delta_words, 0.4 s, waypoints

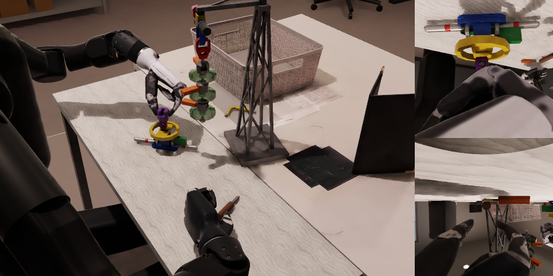R 15 644 652, 49 36 79, -85 1 53, 34, tips 6 92 171, 8 147 179, -12 101 122, -23 102 121, -37 101 123. L -114 581 928, -21 50 -84, 96 -4 -26, 25, tips 29 108 163, 31 158 167, 30 111 106, 50 114 101, 65 118 97. Camera 683, -1 58 82, 100 1 0

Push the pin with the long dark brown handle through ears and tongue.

R left 2 away 2 tipaway 0 close 2t500500500m500500500 L down 10 near 1 tipright 1 close 16t500500500m500500500
